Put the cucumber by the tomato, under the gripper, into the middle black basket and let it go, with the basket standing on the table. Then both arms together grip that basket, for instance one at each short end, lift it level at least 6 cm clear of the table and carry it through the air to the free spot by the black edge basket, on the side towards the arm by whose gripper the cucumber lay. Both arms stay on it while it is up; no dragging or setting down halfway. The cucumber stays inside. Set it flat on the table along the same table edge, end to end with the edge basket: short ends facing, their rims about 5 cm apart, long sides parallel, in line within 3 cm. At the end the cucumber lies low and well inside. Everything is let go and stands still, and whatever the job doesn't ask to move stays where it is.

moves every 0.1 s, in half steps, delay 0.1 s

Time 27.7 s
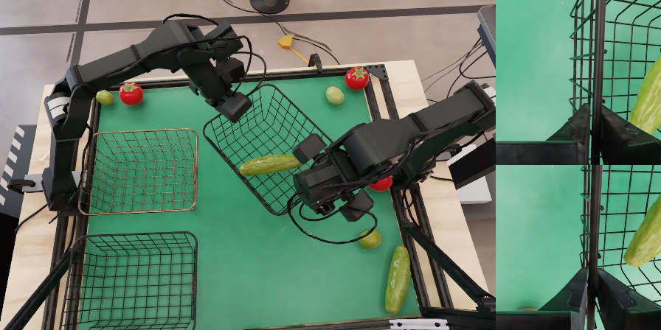C568 R539671310488597519439478576006 L490674355540590484560461430003

L502494500
L502492498
L502492498
L502494500
L504492500
L502494498
L502494500
R504500494502496500495 L501494490500498498498
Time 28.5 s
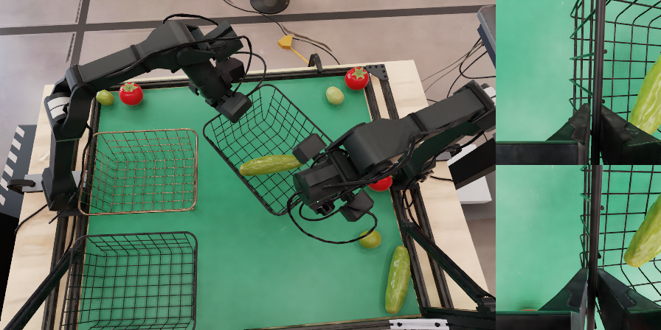C568 R539671309488598519439478577006 L490674355540590484560461430003

R507500490500494500495 L499494480500496498498
R511500479500488500495 L495494458500488498498
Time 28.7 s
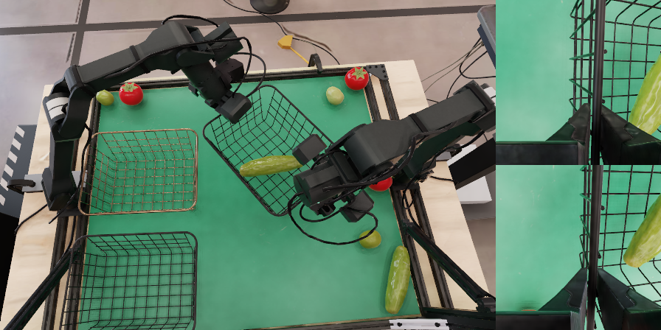C568 R539671309488597519439478576006 L490674354540590484560461430003

R516500469500484500495 L492494439500482498498
R518500463500482500495 L491492427500480498498
